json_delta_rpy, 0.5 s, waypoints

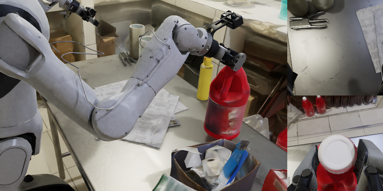R 631 -376 323, 88 -17 -45, -18 -98 0, 50. L 455 351 284, 78 -21 -59, -26 -96 -1, 120. Camera -80 -952 703, 45 73 -52, 85 -52 2

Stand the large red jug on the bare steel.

{"right": {"position": {"x": 3.9, "y": -4.5, "z": -17.4}, "rotation": {"roll": -0.2, "pitch": -1.2, "yaw": -1.5}, "grip": 0.07}}
